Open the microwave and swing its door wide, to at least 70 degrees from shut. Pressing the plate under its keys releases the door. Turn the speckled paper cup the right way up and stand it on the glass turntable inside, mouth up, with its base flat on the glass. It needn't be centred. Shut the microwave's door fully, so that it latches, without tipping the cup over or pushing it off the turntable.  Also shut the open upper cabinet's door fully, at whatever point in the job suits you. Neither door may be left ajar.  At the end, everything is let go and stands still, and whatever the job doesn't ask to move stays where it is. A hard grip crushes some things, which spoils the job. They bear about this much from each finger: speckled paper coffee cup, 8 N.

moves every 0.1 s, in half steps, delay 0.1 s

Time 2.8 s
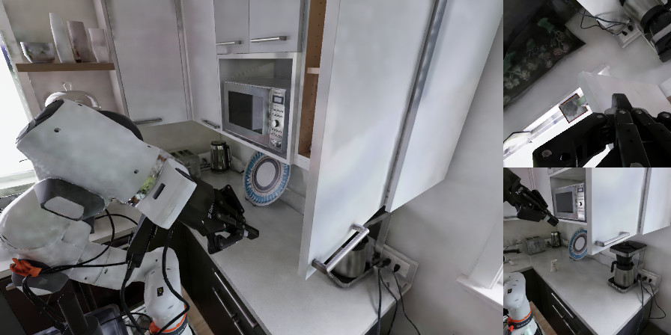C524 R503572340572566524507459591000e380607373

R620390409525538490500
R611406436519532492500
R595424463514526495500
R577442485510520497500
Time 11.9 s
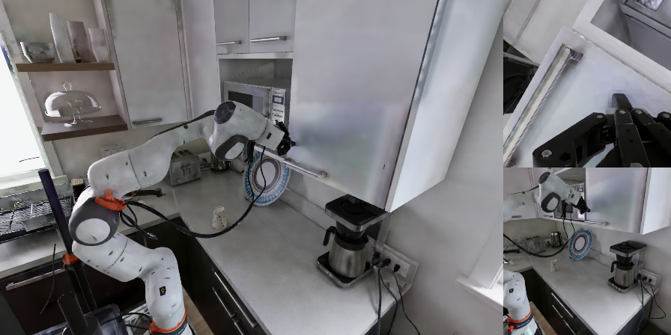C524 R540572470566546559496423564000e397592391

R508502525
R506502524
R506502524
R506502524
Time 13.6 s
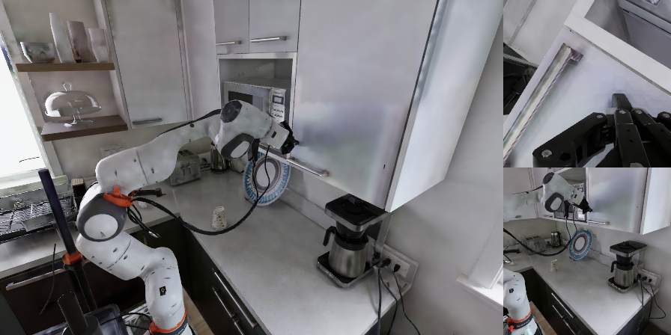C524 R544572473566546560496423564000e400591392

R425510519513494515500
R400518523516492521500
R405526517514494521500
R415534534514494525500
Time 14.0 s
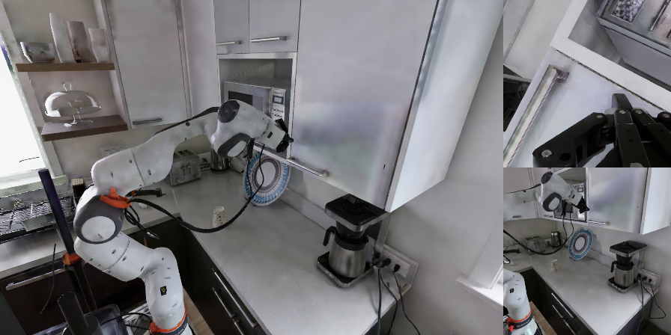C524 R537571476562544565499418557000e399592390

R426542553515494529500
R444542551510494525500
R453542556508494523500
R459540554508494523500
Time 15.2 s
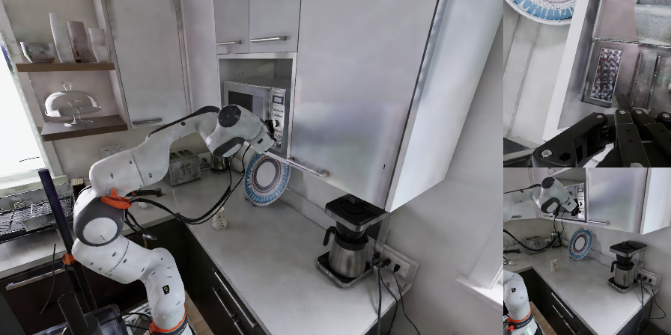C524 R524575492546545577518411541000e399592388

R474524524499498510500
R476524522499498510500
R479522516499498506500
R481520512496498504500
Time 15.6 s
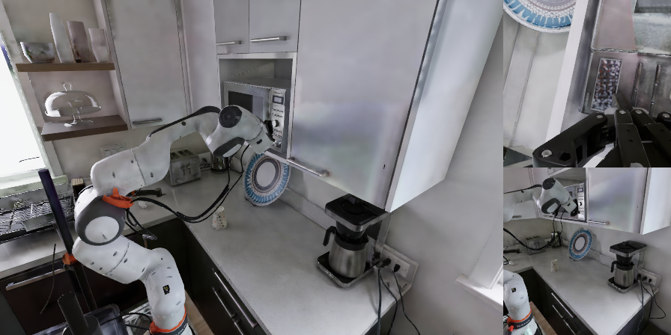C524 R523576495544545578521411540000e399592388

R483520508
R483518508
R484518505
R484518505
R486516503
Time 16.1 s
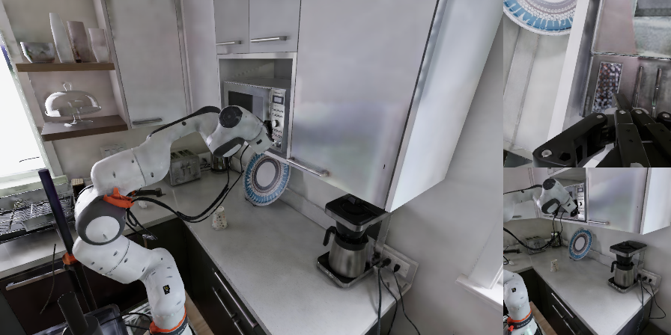C524 R522577496543545578521411540000e399592388

R490514501
R496512496
R497508492
R499504490
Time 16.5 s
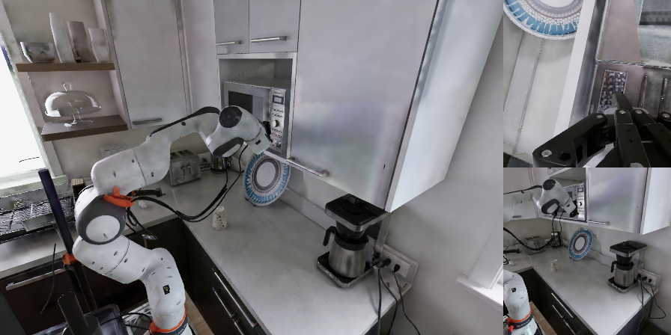C524 R521578497541547578522412541000e399592389

R499500492
R497500494
hold
hold
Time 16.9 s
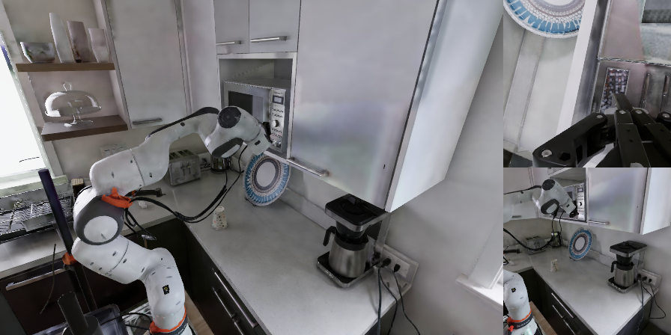C524 R520579496542547578522412541000e398592389

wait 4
R509512513
R514524527
R520530538
R526530542
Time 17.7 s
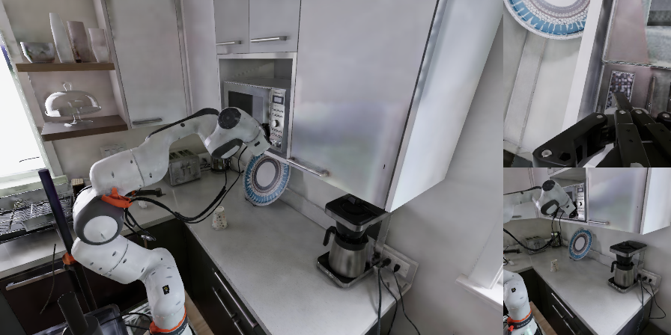C524 R520581497541548577523412542000e398592389

R528524540
R523512530
R522502524
R522494522506500497500
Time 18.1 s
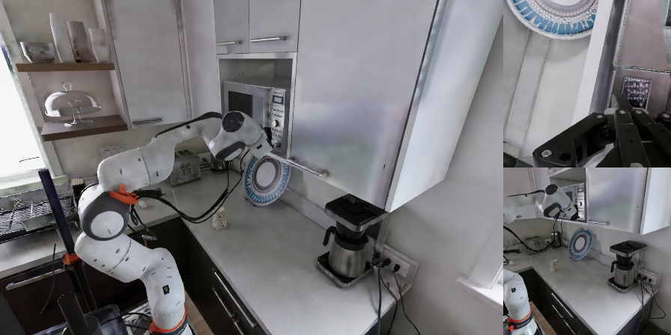C524 R523586501542549576524413543000e400591391

R522490520506500497500
R524488524506500497500
R524486526506498497500
R522482526506498495500
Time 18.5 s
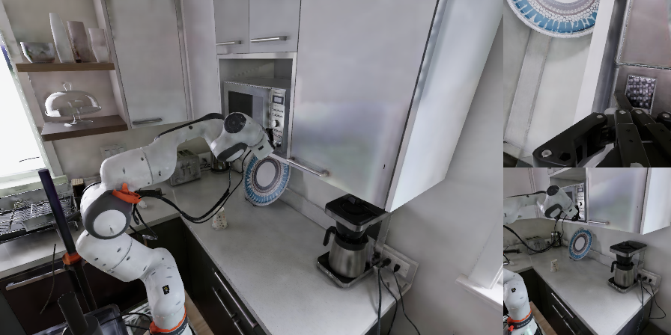C524 R524587502542550576524413543000e402591391

R522480526506498495500
R522480526506498495500
R518480524506498495500
R516482523506498495500
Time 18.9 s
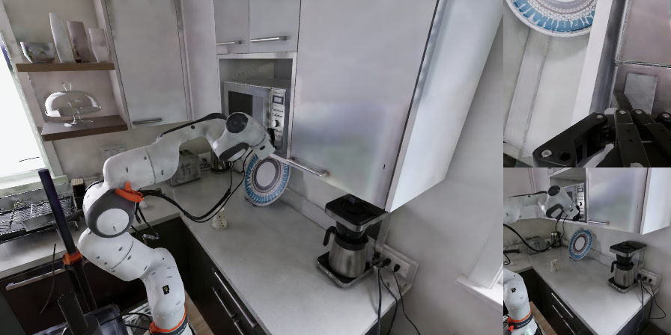C524 R525587503542550576524413543000e403590392

R516482523506498495500
R516482523506498495500
R516482523506498495500
R516482523506498495500
R516482521506498495500
R516484519506498495500
R514486517
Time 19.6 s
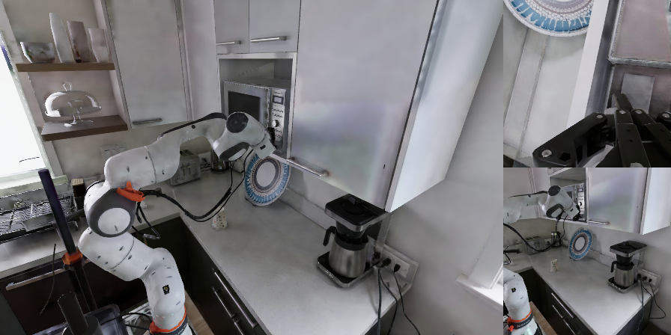C524 R526586504542549576524413543000e403590392

R513490513
R513492513
R511494511
R511496509
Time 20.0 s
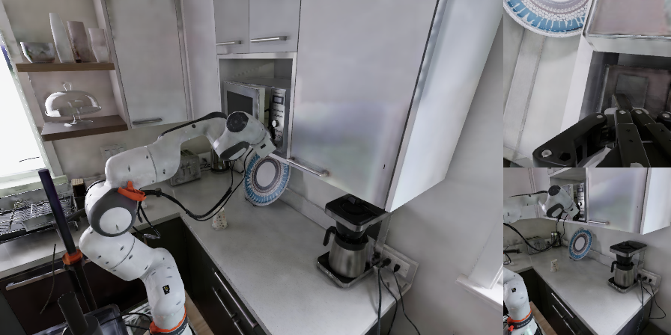C524 R526585504542548577523412542000e404590393

R511498507
R511498507
R498498500
R485498491
R472496484504494498500
R458494480506490497500
R452496482506488495500
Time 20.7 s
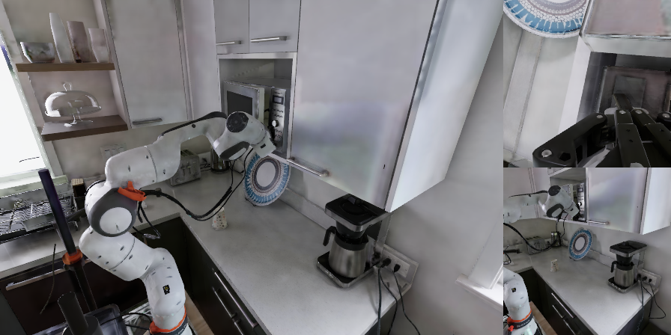C524 R526584505542547578523412541000e404590392

R450502484506486495500
R456508504504484498500
R464512521504484498500
R467514535502484498500
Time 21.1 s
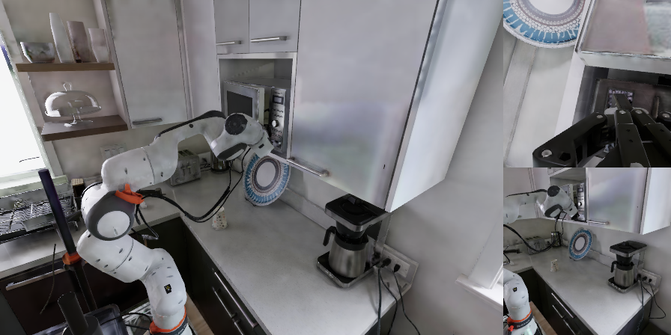C524 R521582506538543582518410539000e404590390

R474512545502484498500
R458510522504484498500
R440502497506484497500
R419498473506482497500
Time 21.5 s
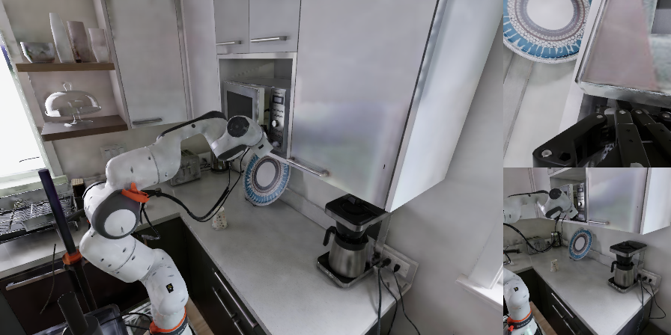C524 R518584513532542585515409539000e406590389

R398500457506482497500
R385506452506480497500
R371512449504478500500
R365516452502478500500
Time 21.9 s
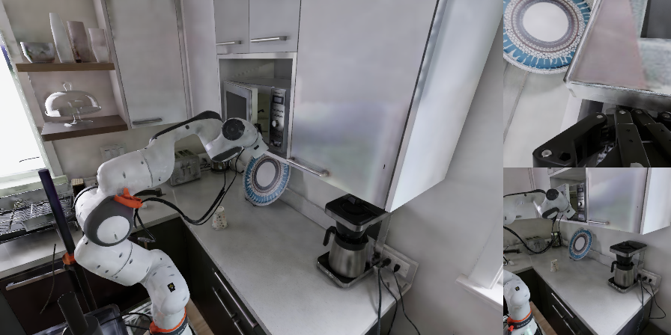C524 R510582511528538588511408537000e402592384

R363518454500478502500
R362518458498476502500
R362520462498476502500
R364520466498476502500
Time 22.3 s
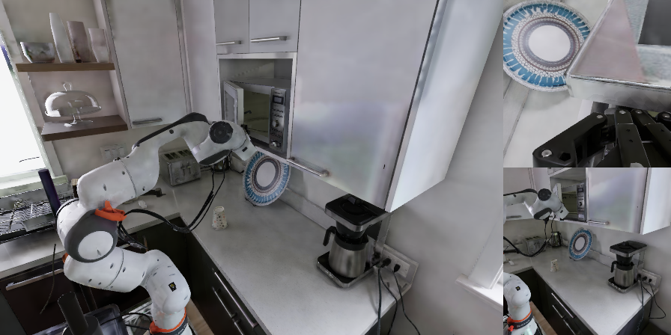C524 R495581506522537590507407537000e395597376

R365520472496478504500
R367522478496478504500
R370522480496480504500
R372524485497482506500
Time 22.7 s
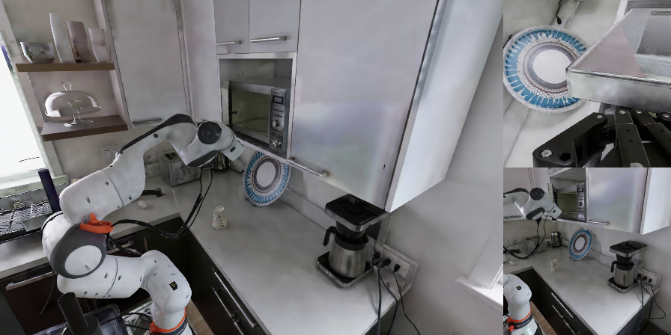C524 R479581504513538592502407538000e390602370

R371524489495482507500
R375524491495484507500
R375524497495484507500
R378524501495486507500
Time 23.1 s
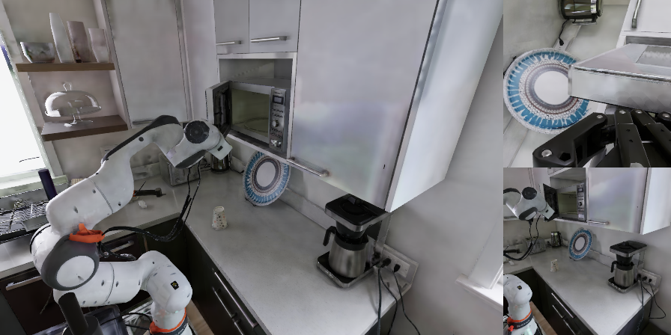C524 R464581505505538592499408538000e387606365

R382526503495488509500
R388528506495488507500
R390528508495490507500
R397528511493490507500
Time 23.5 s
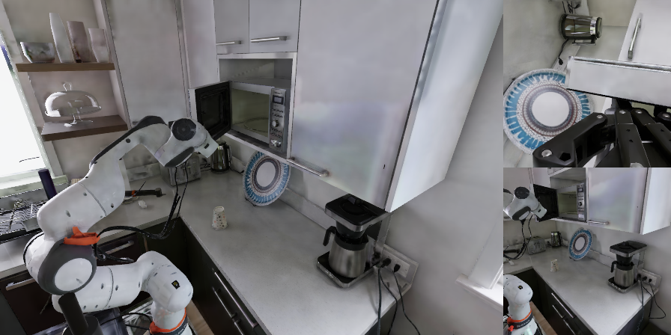C524 R448580509499539592496408539000e385608363

R399528517493492507500
R404524523495492507500
R406518526494494505500
R411512534496494504500
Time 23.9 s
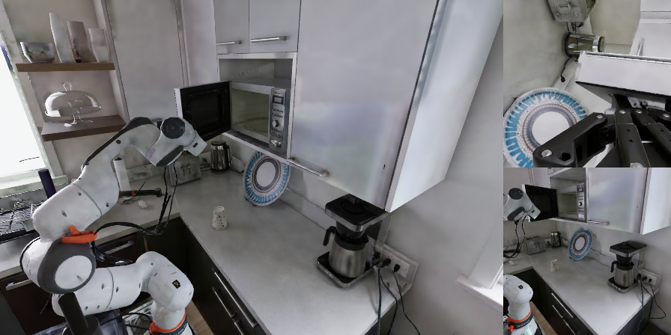C524 R434583514493541591495409541000e384609362

R413508540496494504500
R425508539496494504500
R431506540496496504500
R435506540497496506500
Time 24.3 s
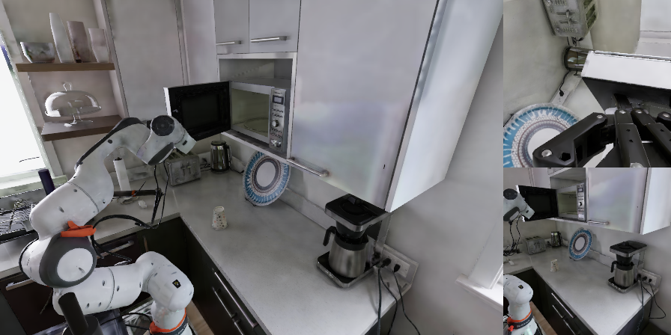C524 R421583520490542590492409541000e383609364

R439506540497496506500
R443506537496496504500
R451504535496496504500
R457504530496496504500
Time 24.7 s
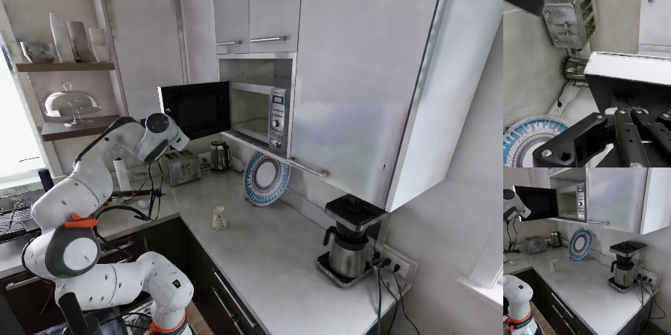C524 R412583526487543590491410542000e384607367

R479500510
R497496494
R512494481
R512498479
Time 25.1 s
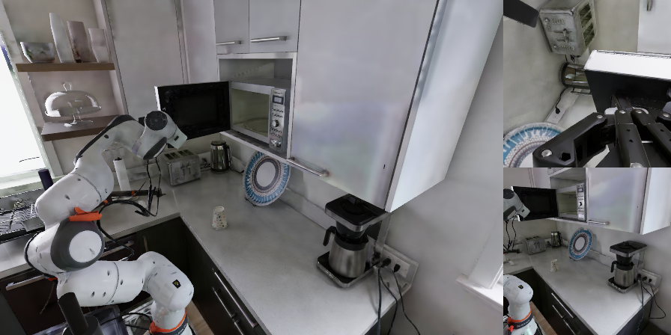C524 R409583529485543589491410542000e385605369

R512500475
R508504473
R507504469
R509506467494500501500
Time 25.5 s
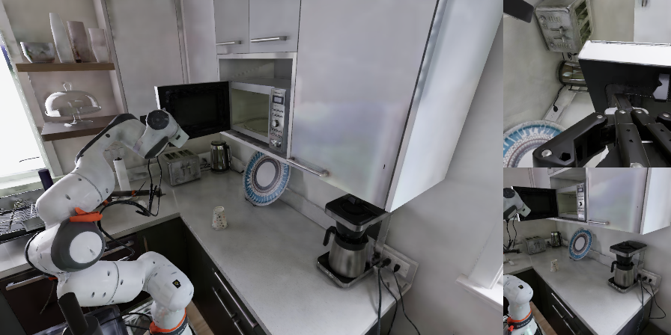C524 R411580528485541590492409541000e386605368

R509506465494500501500
R507510465492500499500
R503512470492500499500
R499516472492500499500
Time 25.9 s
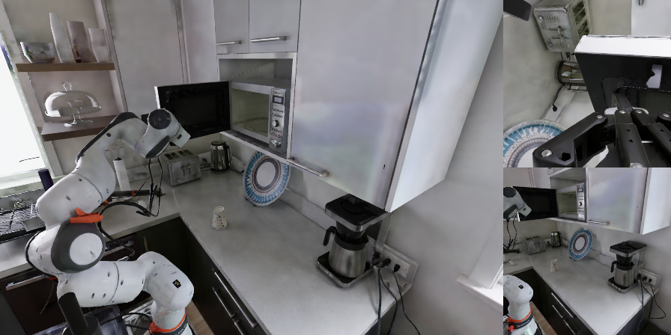C524 R413579527485541590493409540000e386605368

R500516474492500497500
R500518474492500497500
R500518476492500497500
R500514478494502499500
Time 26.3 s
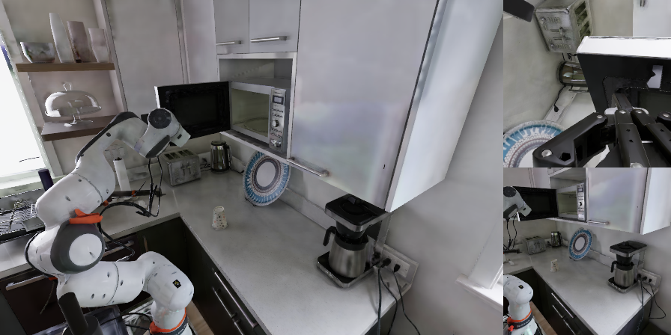C524 R412579526484542589493409541000e386605368

R503512484
R503512490
R504510496
R504508500
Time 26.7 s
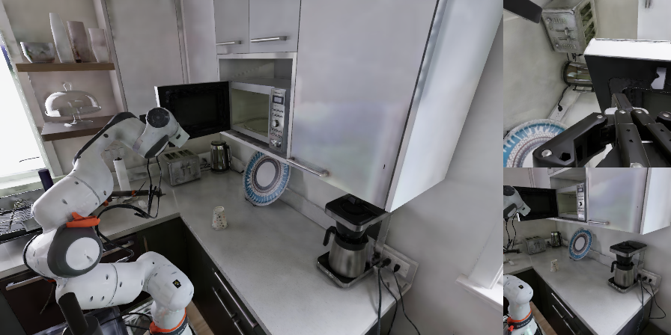C524 R412580524485544589492410543000e385606366

R502504502
hold
hold
hold
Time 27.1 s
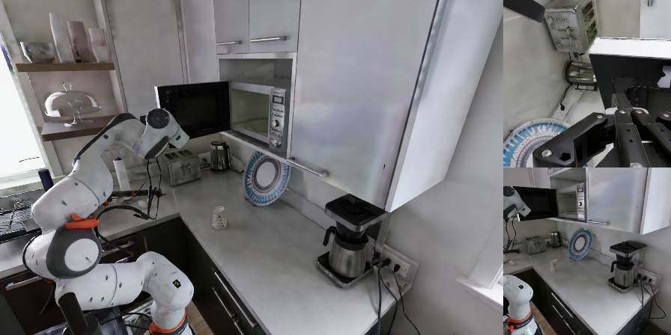C524 R412581524485544588493410544000e385606366

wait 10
R500496502
R509504505500500502500e504494504
R530526517495498510500e515482515
R563562534486498523500e531464533
R599610551475496538500e555442557
R626656563467494555500e579424579
R643692568464490567500e605412601
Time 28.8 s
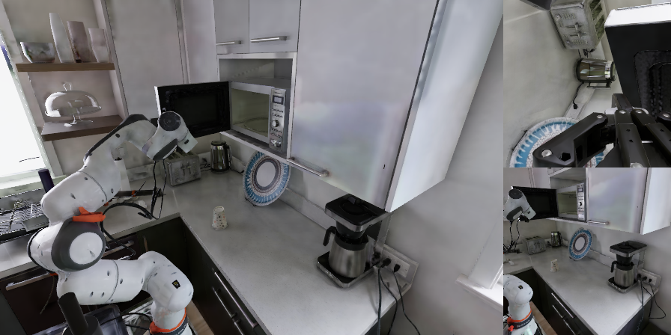C524 R422591527483549585503414550000e388603371

R648722565463488578500e629412619
R643744553465488585500e648420633
R594676538477490562500e617444600
R583682527482494566500e626458603
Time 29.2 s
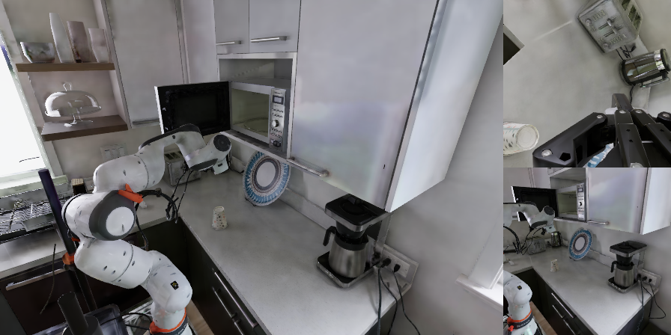C524 R446623535464556575533433566000e403591386

R573690514484498572500e632474607
R576718495483502582500e647486617
R581740481486508586500e664500626
R576740473490512585500e670518625
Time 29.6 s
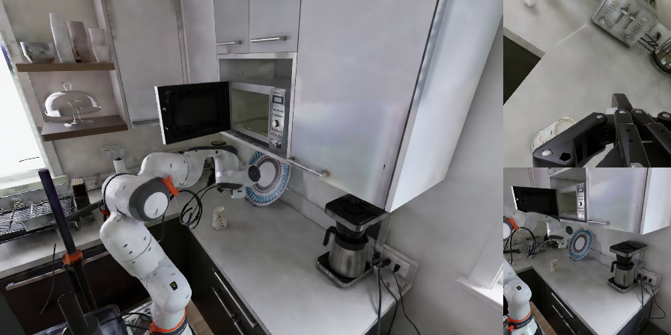C524 R461653535447548570555457572000e422587402

R561722466493516579500e663532618
R543694466496518569500e644542602
R525660470499518554500e618546584
R514618475502516542500e590542560
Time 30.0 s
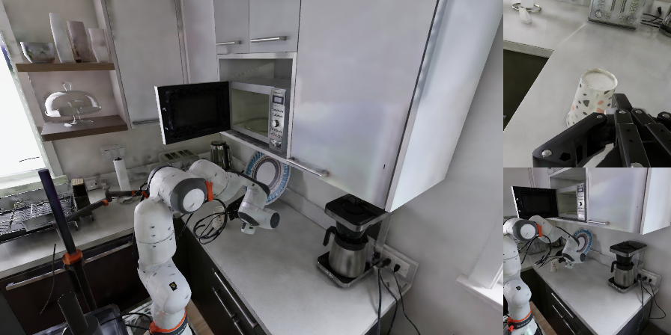C524 R473688529439531573574488567000e444590418

R503572484502510528500e558530539
R493532495505506516500e528516522
R488506501507502507500
R486492505508500503500
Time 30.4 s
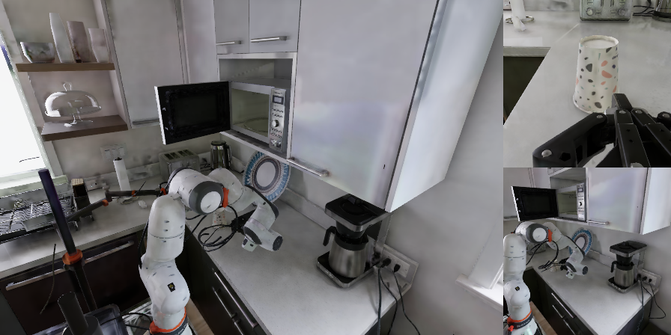C524 R475701525439524576578501562000e454595424

R486490505506500501500
R488492505506500501500
R488492505506500501500
R488494503
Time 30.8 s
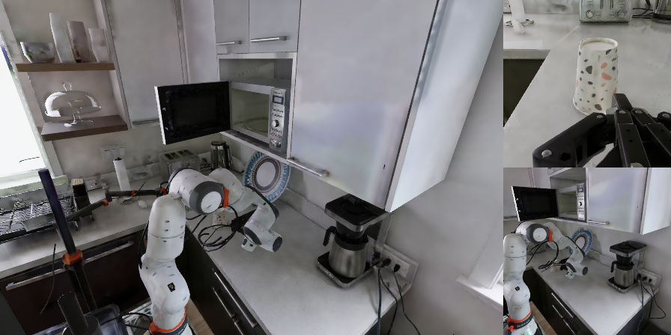C524 R475700526439522576578502562000e455595424

R490498501
R492502499
R496504496
R497504494
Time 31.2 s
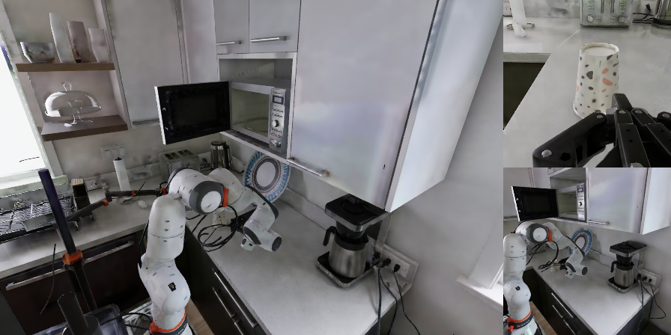C524 R474700526439521576578500562000e454595425

R498502496
hold
hold
hold
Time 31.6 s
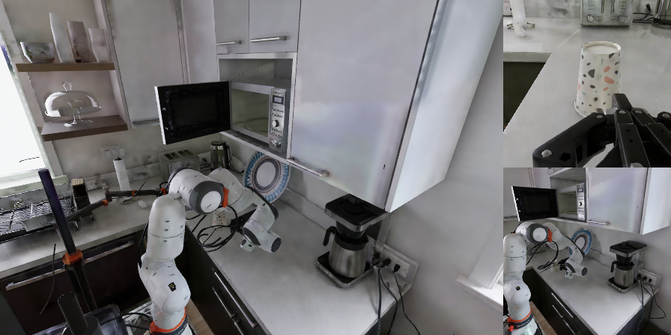C524 R474700526439521577578500562000e454595425

hold
R489500511500500500540
R480502522500500500540
R469506531500500498540
R463510537500500498540
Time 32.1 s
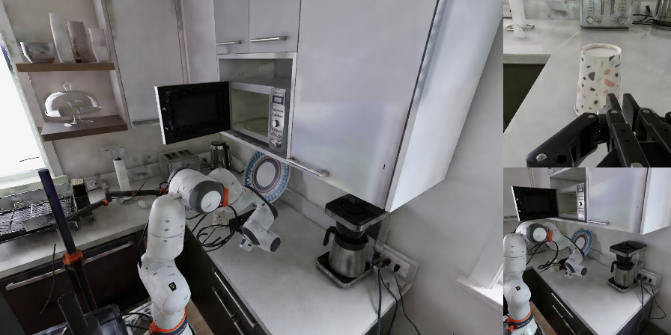C524 R472700527439520577578500562017e454595425

R463514539498500496540
R467518539496500496540
R469520539496502496540
R470522541496502496539
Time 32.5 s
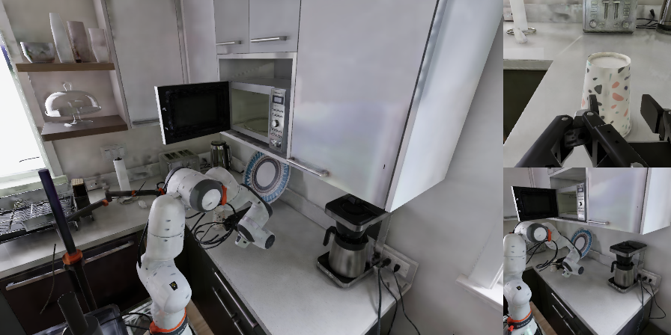C524 R466699533438519576578500563053e452595427

R468524543496502496529
R466528547496502496521
R464530551496502496511
R465530555
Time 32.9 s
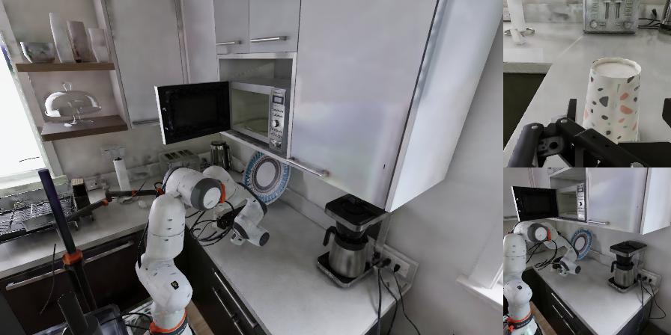C524 R460700538439519577578500562086e451595429

R478526544
R484526546
R488524545
R490524545
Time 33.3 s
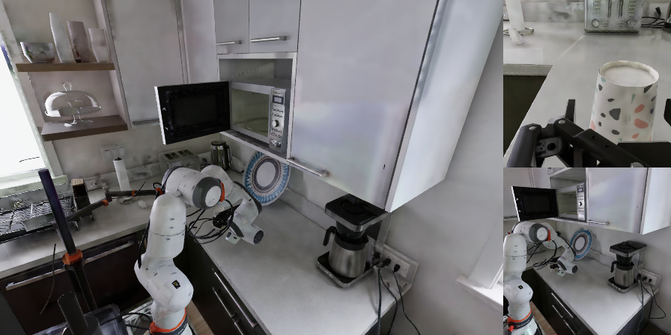C524 R455702543439519577578501562087e450596431

R492522541
R493522537
R497520534
R497520532
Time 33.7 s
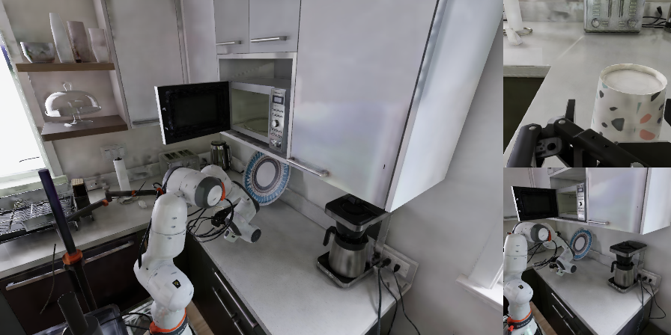C524 R452703546439519577578501562087e451597433

R497520532
R495520533
R495520533
R499518530
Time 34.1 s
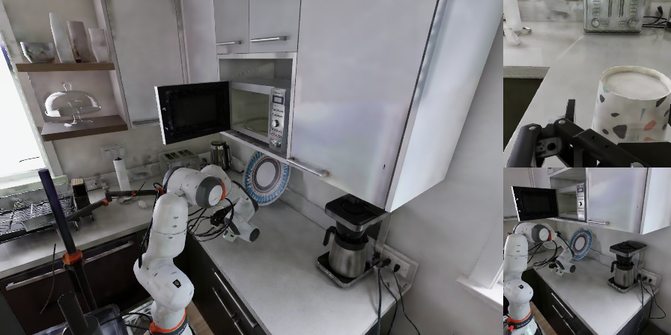C524 R450704549439519577578501562087e451598434

R502518526
R506516522
R508516517
R508514517
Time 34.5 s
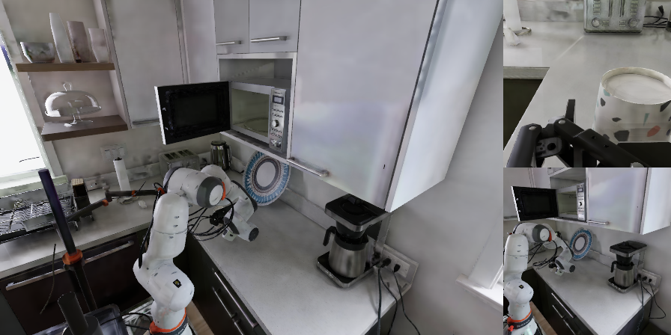C524 R450704550439519577578501562087e451598435

R508514517
R505512516
R503508510
R503506506
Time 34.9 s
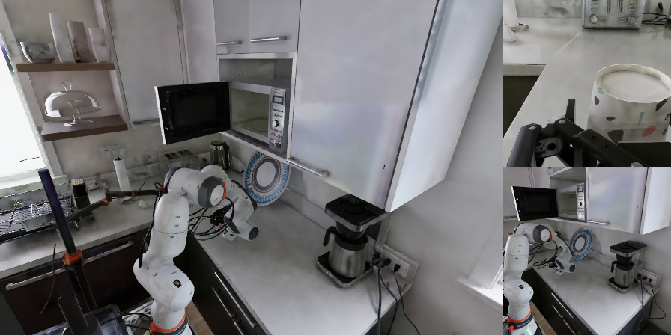C524 R450705552439521577578500562087e451599436

hold
hold
R502498498
R502496496
